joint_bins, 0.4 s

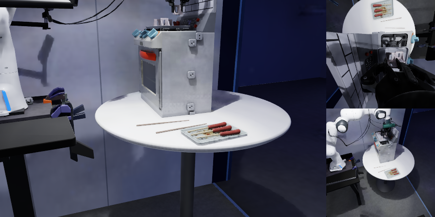R joints -2 27 -3 -66 3 95 -84, 699 -43 452, 1 3 -100, -98 17 -1, 36. Camera 134 -1094 367, 41 86 -29, 90 -43 0

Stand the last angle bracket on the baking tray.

129 129 128 118 127 138 123 73
